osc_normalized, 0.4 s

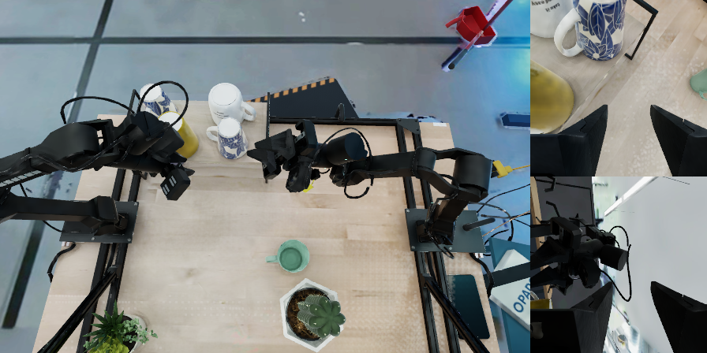R 97 35 359, -16 88 45, 3 -46 89, 35. L 102 208 248, 22 -52 -83, -81 -57 15, 39. Camera -171 5 899, 36 2 -93, 3 -100 -1

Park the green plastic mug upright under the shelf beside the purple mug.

[0.000, 0.000, 0.000, 0.000, 0.000, 0.000, 0.10, -0.195, -0.286, -0.094, 0.004, -0.032, -0.163, 0.01]
